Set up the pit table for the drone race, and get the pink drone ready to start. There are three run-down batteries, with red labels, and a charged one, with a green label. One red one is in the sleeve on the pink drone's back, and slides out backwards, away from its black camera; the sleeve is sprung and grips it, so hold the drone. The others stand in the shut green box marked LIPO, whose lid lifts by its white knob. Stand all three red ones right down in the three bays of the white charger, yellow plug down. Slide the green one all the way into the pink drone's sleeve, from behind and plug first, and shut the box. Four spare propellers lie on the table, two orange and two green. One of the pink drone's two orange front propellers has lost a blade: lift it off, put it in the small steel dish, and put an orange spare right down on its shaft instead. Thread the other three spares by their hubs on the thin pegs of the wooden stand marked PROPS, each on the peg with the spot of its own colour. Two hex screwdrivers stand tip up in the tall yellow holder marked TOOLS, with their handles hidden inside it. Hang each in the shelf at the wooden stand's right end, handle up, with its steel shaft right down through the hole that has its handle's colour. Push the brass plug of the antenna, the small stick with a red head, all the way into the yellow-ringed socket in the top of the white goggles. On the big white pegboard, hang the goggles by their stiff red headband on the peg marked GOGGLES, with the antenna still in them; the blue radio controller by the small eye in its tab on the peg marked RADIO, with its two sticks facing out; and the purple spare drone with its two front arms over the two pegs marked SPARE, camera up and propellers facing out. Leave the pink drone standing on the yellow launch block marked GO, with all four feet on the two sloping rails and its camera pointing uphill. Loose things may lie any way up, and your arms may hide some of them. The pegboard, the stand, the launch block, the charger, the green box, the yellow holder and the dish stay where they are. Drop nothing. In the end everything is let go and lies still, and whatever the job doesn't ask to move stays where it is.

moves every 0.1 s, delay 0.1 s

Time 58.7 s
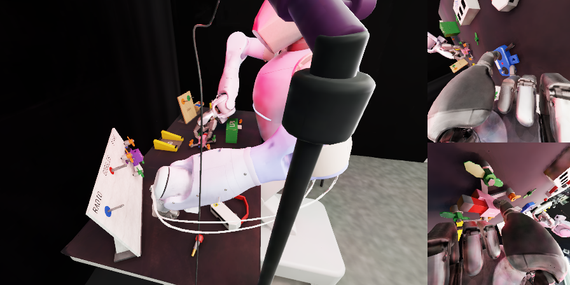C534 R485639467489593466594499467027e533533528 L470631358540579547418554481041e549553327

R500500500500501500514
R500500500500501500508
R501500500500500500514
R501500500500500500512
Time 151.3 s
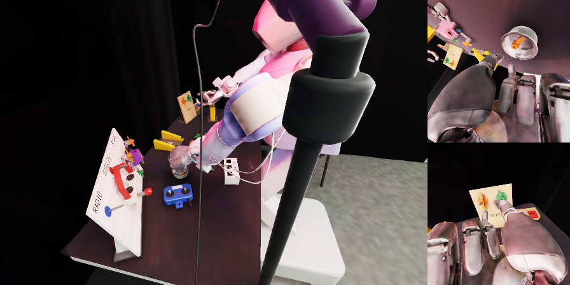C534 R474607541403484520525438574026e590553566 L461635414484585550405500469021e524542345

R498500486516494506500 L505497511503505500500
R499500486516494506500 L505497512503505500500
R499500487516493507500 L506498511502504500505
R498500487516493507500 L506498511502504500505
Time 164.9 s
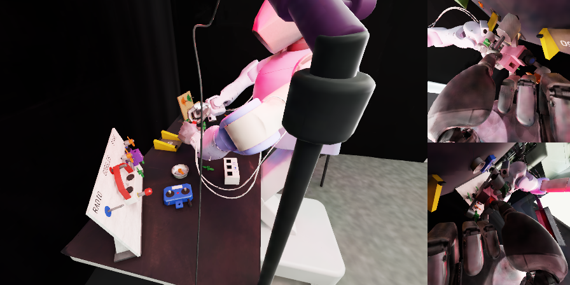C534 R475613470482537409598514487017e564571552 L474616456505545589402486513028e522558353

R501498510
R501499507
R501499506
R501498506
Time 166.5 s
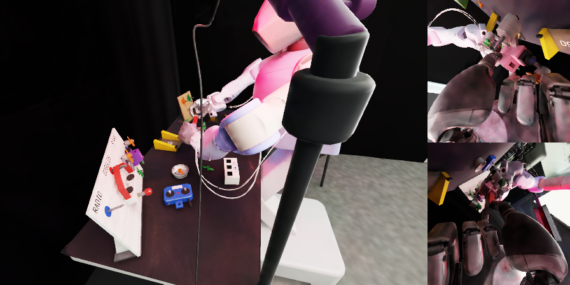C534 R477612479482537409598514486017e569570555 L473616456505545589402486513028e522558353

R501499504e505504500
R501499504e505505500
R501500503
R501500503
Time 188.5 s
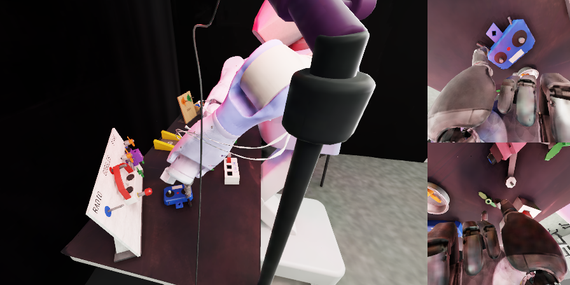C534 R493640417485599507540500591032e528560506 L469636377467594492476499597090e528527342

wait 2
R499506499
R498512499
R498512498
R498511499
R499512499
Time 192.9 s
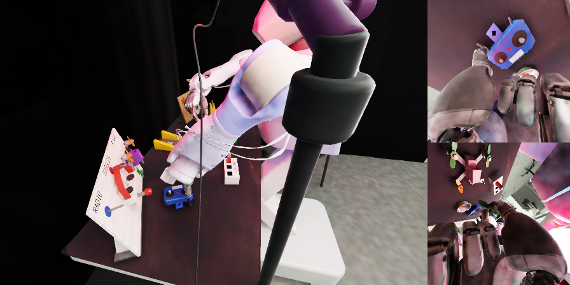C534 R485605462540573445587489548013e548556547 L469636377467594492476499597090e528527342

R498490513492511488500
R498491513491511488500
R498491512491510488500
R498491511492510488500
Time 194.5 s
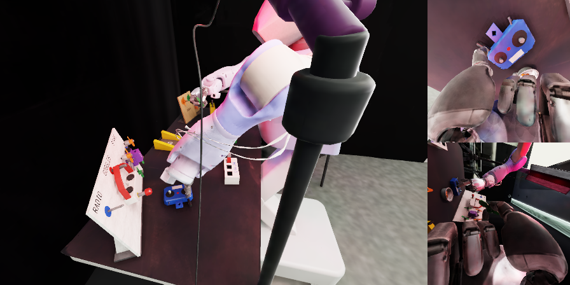C534 R483589479519504402579440513013e568559559 L469636377467594492476499597090e528527342

R497497513490510488500
R498497513490510489500
R498498513490510489500
R498499514490510488500
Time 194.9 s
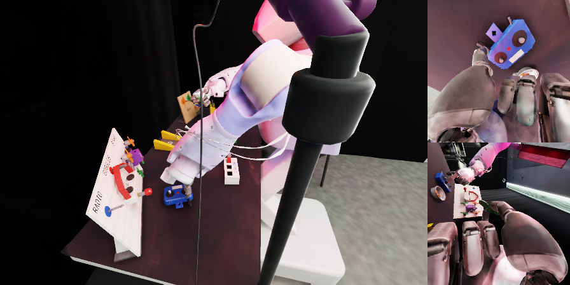C534 R481588485501484401568427513013e574559561 L469636377467594492476499597090e528527342

R498500514490509488500
R498501508495505494500
R498501508495505494500
R498500512491508490500
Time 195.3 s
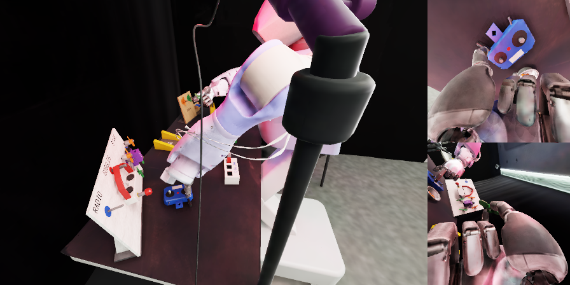C534 R481588489491474404561422515013e577558562 L469636377467594492476499597090e528527342

R499501509494506493500
R499502509494505494500
R498502512491507492500
R498503510493506493500
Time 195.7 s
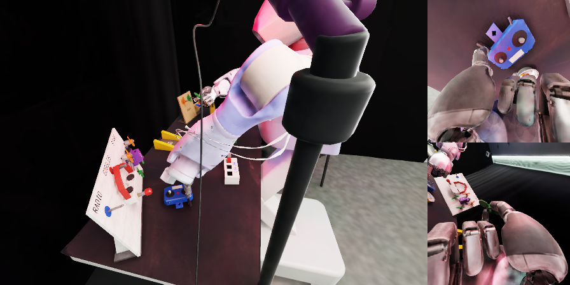C534 R480588494478465409552417519013e579558563 L469636377467594492476499597090e528527342

R498503510493506493500
R498503512491507492500
R498503510493505494500
R498504510493505494500
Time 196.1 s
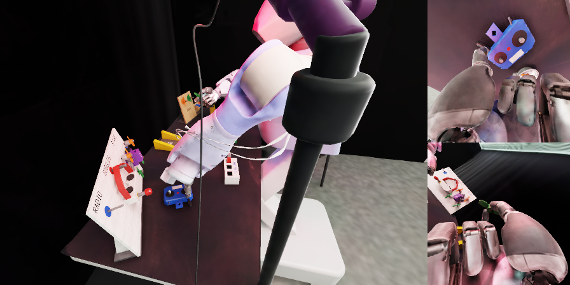C534 R479589498467458416546415525013e582558564 L469636377467594492476499597090e528527342

R498505512492506492500
R499505511493506493500
R499505511492506494500
R498505512491506493500
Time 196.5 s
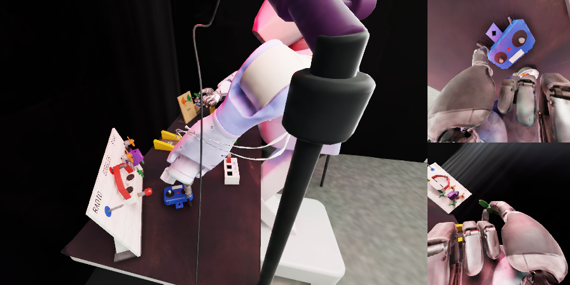C534 R478591504453451427539414533013e584558564 L469636377467594492476499597090e528527342

R498505511492505493500
R498505511492506493500
R498506512492506493500
R498505512492506494500
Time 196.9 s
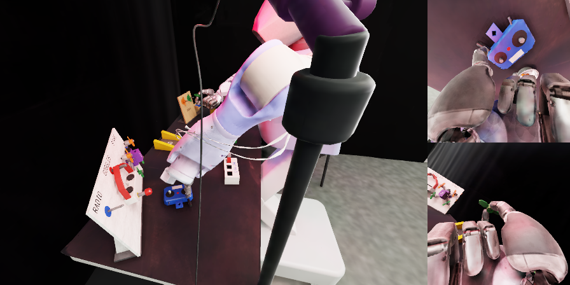C534 R477593509442448438533415541013e585558564 L469636377467594492476499597090e528527342

R498505512492506493500
R498505512491506493500
R499505511492505493500
R499505511492505493500
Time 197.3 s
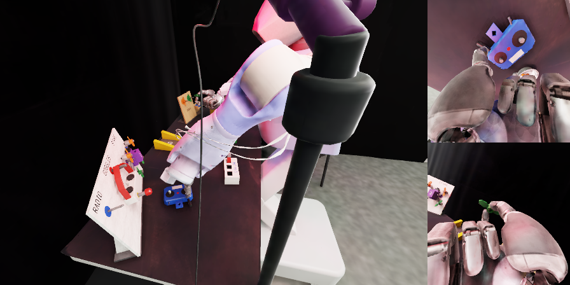C534 R477595514432447450528417549013e587558565 L469636377467594492476499597090e528527342

R498506512491506493500
R498506511492506494500
R498505511492505493500
R498505512491506492500
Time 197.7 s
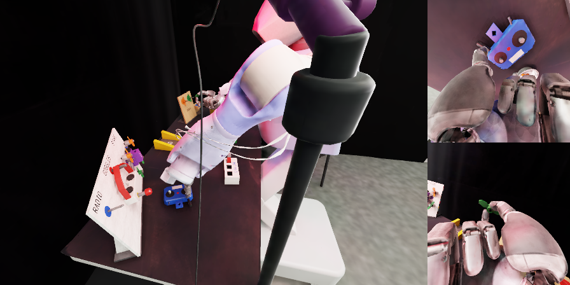C534 R476597518423448462525421556013e588558565 L469636377467594492476499597090e528527342

R499505511492506493500
R499505511492506494500
R498506513492506493500
R498505512492505493500
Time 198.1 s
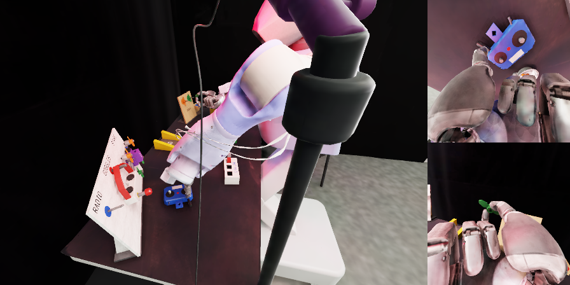C534 R475599524415453477523427565013e589557565 L469636377467594492476499597090e528527342

R498505511492505493500
R498506511491506493500
R499505511492505494500
R499505511492505494500
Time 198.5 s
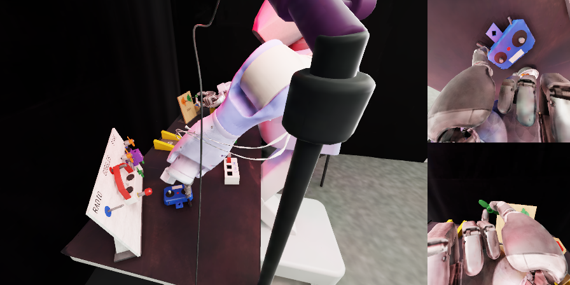C534 R474601528410459489522433571013e590556565 L469636377467594492476499597090e528527342

R498505512491506493500
R498505511492506493500
R498504511492505493500
R498505512491506493500
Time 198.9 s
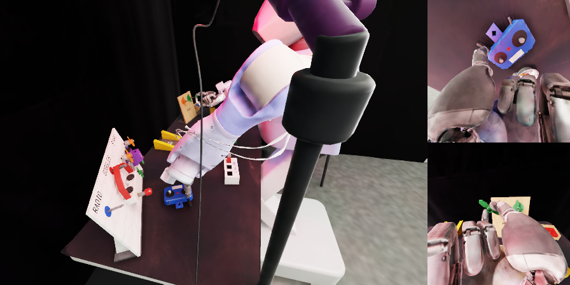C534 R473604534405469504522442578013e590556566 L469636377467594492476499597090e528527342

R498504511492506494500
R498505511492505493500
R498505512491505493500
R498504511492505494500
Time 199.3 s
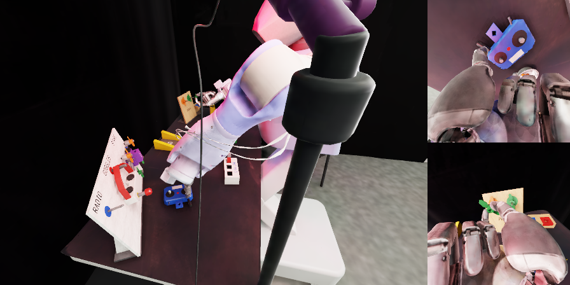C534 R472606539403479514523449583013e591555566 L469636377467594492476499597090e528527342

R498504510493505494500
R498504510493505494500
R499503510493505494500
R499503508494504495500
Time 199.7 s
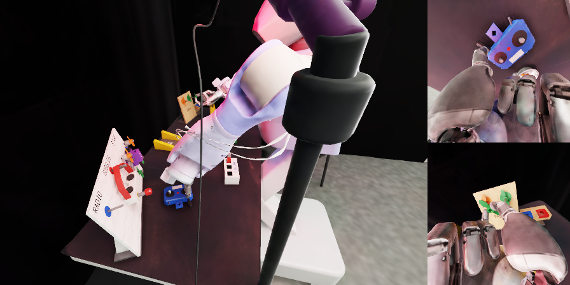C534 R472607543403491524526457587013e591554566 L469636377467594492476499597090e528527342

R499503507495503496500
R499503507496503496500
R499502506496503497500
R499502505496503497500
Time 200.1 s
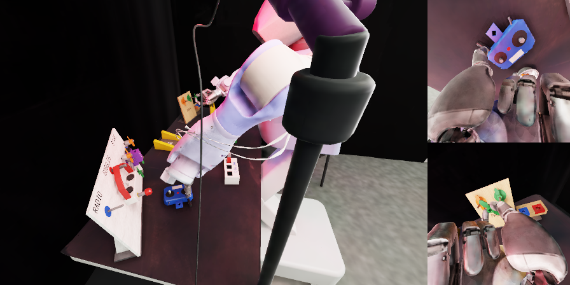C534 R471608546404497528527461588013e591554566 L469636377467594492476499597090e528527342

R499502505496502497500
R499501504497502498500
R499501503498501498500
R499501503498501498500
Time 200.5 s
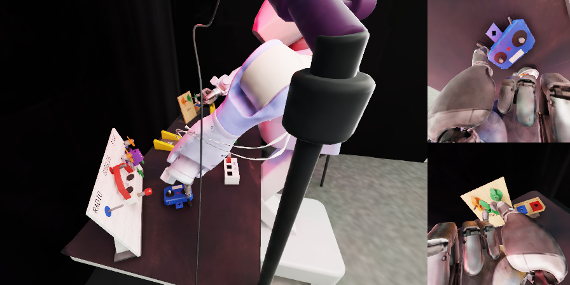C534 R471609548405502531528464589013e591554566 L469636377467594492476499597090e528527342

R499501503497502498500
R499501503497502498500
R499501503498501498500
R499501503498501498500
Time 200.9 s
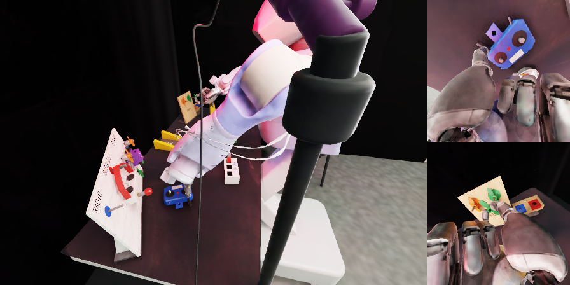C534 R471610549406506534530466589013e590554566 L469636377467594492476499597090e528527342

R499501503497502498500
R499502503497502498500
R499502503498501498500
R499501503498501498500
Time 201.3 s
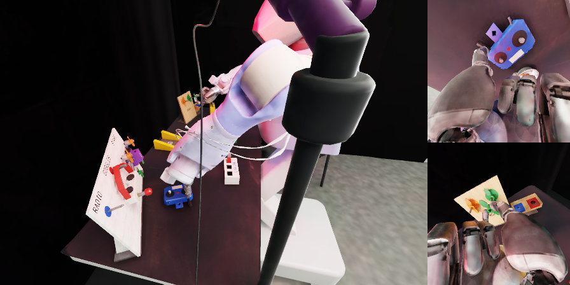C534 R471610551407510536531469590013e590554566 L469636377467594492476499597090e528527342

R500501504497502498500
R500501502
hold
hold
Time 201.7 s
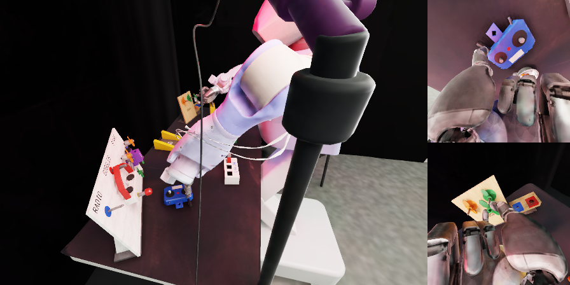C534 R470611552408512537532470590013e590554566 L469636377467594492476499597090e528527342

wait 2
R498499500
R497499501501499500500
R497499500
R497500500
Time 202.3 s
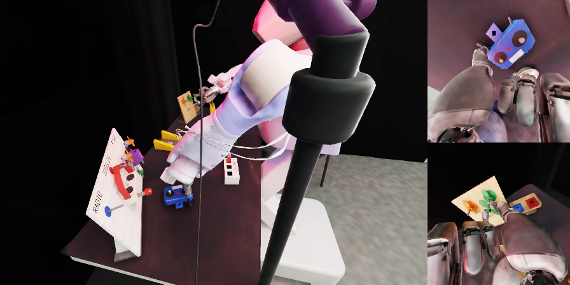C534 R470610552408512537532470590013e589554566 L469636377467594492476499597090e528527342

R497501501
R497501501
R497500501
R497500501
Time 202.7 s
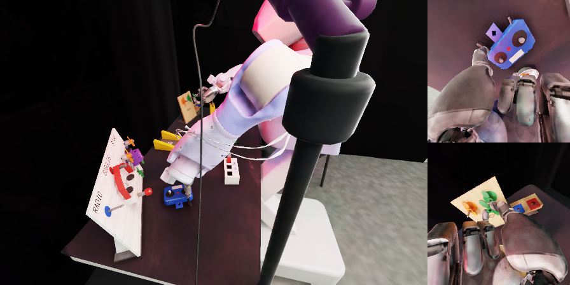C534 R468611553408512537532470590013e588555566 L469636377467594492476499597090e528527342

R497501501
R498501500
hold
hold
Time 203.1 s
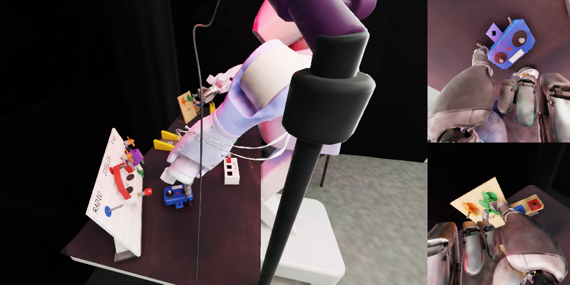C534 R467611553408512536532470590013e588556565 L469636377467594492476499597090e528527342

hold
R499500501
R497500501
R496501501
R497501501
R497501501
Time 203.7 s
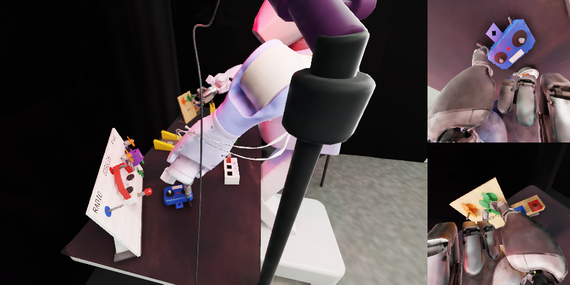C534 R466611553408512537532470590013e587556565 L469636377467594492476499597090e528527342

R497501501
R497500501
R497500501
R497501501
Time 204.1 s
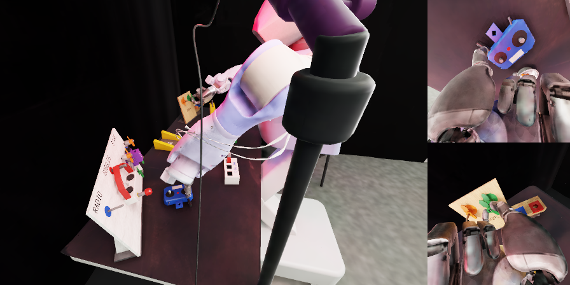C534 R465612554408512537532470590013e586557565 L469636377467594492476499597090e528527342

R497501501
R496501501
R497500501
hold
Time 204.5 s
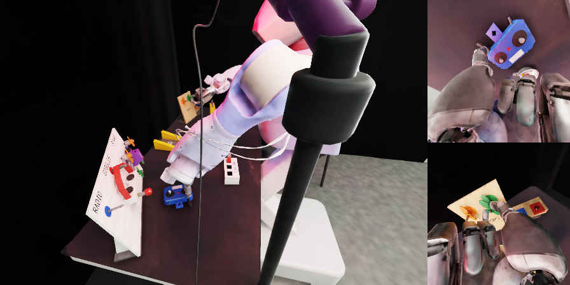C534 R464612554408512536532470590013e585557565 L469636377467594492476499597090e528527342

hold
hold
hold
R500500500501500500519
R500500500501500500519
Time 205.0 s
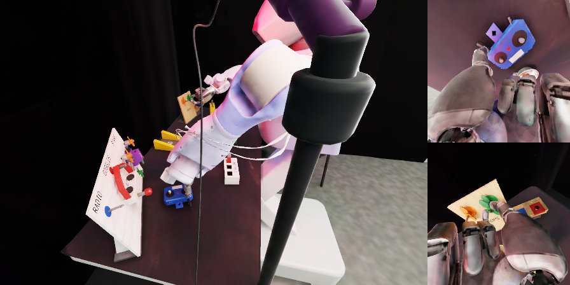C534 R464612554408512536531469590021e585557565 L469636377467594492476499597090e528527342

R500500500500500500510
hold
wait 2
L498506500
L496511499
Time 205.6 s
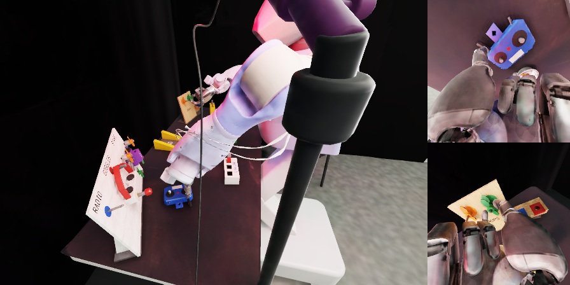C534 R464612554408512536531469590026e585557565 L468637377467594492476499597090e527527342

L496514500
L498509500
L499509500
L497511499e491505511
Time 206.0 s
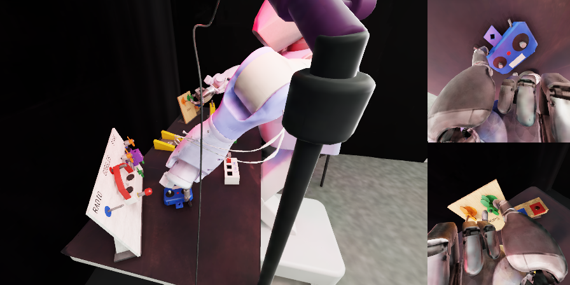C534 R464612554408512536531469590026e585557565 L467642377467594492476499597090e524530345

L498509500e491503511
L499505500
L499504500
L499502500500500500486
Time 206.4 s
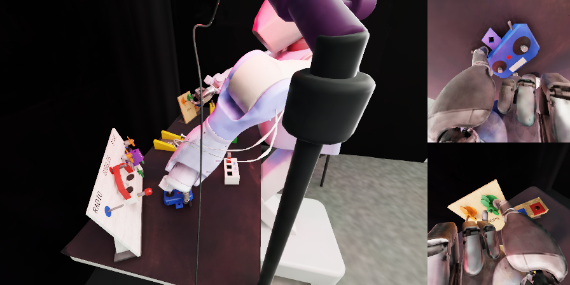C534 R464612554408512536531469590026e585557565 L467644377467594492476499597090e523531347

L500500500500500500486
L500500500500500500494
hold
hold
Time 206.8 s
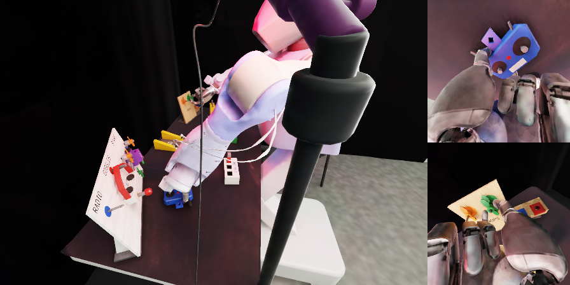C534 R464612554408512536531469590026e585557565 L466644377467594492476499597075e522532347

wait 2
L500500500500500500484
L500500500500500500484
L500500500500500500493
L500500500500500500493
L500500500500500500494
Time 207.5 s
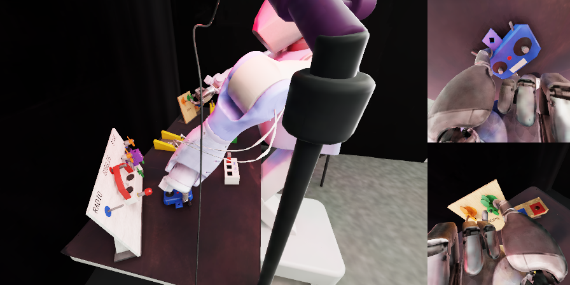C534 R464612554408512536531469590026e585557565 L466644377467594492476499597072e523530347

L500490500500500500504
L500480500
L499476500
L500476500
L500486500
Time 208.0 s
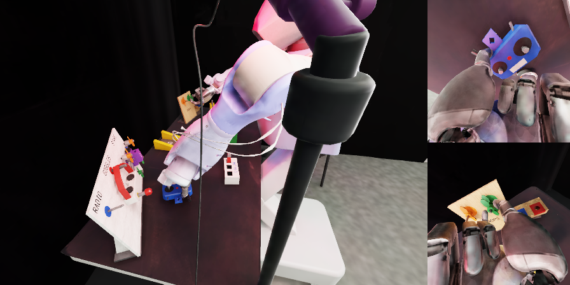C534 R464612554408512536531469590026e585557565 L467635377467594492476499597072e525526345

L499496500
L500500499
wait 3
R506499498 L501499499502498499500
R511498495 L501498499503495498500
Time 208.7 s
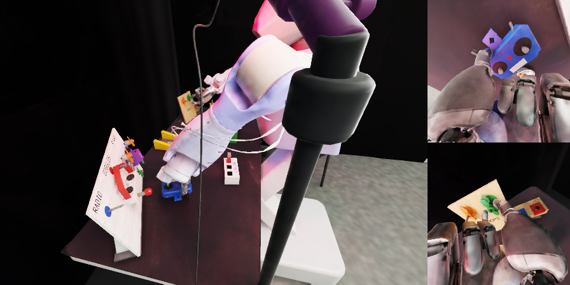C534 R465611553407512536531469590026e586556565 L467634377468594493474498596072e527525344

R513498495501499500500 L500497498503494498500
R513498495 L500496498503495499500
R511498497 L500497498503496499500
R508495495505497500500 L501496498504494499500
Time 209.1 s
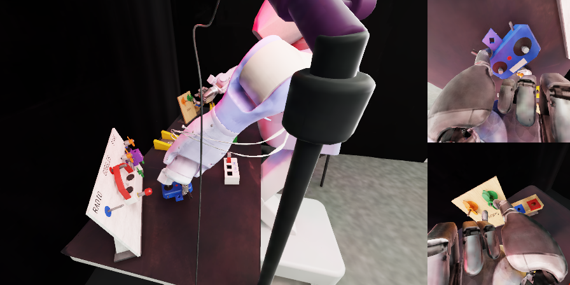C534 R470611552407511535530468590026e589554566 L467633376470595495468495594072e528525342

R507493493509493500500 L501495497505491498500
R507493492509492500500 L500495497505491498500
R505492491511491500500 L501494496506490497500
R503490491514490500500 L501493496507488497500
